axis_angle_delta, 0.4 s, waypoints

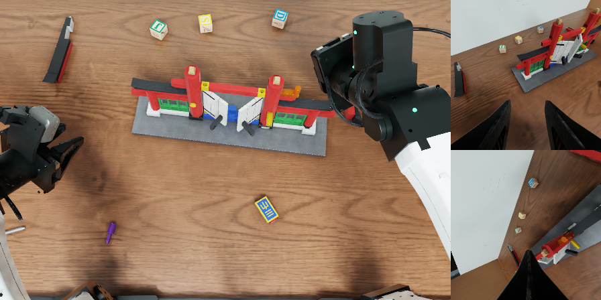R 400 -124 291, 71 23 -66, -55 -41 -73, 0. L 288 293 220, 70 -51 -50, -59 -81 0, 41. Camera 31 37 885, 33 -1 -94, 1 -100 1

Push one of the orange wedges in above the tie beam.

right position: -0.3 -1.2 -2.7; rotation: -0.41 -0.73 0.56 20.3
left position: 0.0 0.0 0.0; gripper: 4.1
